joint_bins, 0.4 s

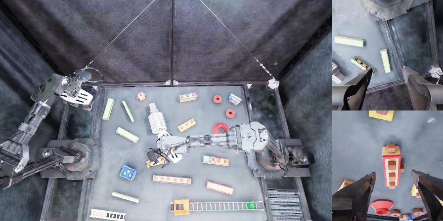R joints -2 34 -18 -8 86 -30, 43 -7 64, 13 -22 -97, 86 51 0, 55. L joints 69 -29 27 0 91 -2, 189 402 235, 0 0 -100, 34 94 0, 56. Camera -188 18 1056, 40 2 -92, 0 -100 -2

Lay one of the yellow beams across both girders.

100 103 170 135 95 101 242 128 128 128 128 128 128 242
